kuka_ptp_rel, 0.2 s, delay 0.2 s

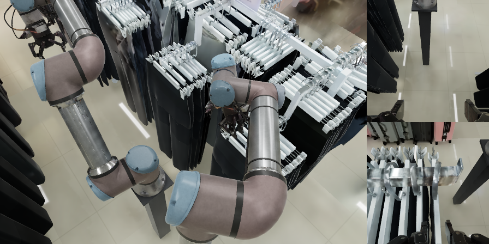R joints 130 -77 89 -84 -109 -46, 348 106 1196, 0 -43 -90, -100 0 0, 30. L joints 173 -55 48 -59 -93 -6, -41 875 1231, 0 -42 -91, -100 -1 0, 88. Camera -163 -208 2127, 34 43 -84, 79 -62 0

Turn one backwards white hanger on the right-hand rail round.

R: PTP_REL {A1 -0.07, A2 -0.10, A3 0.41, A4 -0.33, A5 -0.02, A6 -0.08}
R: GRIP(29.3)
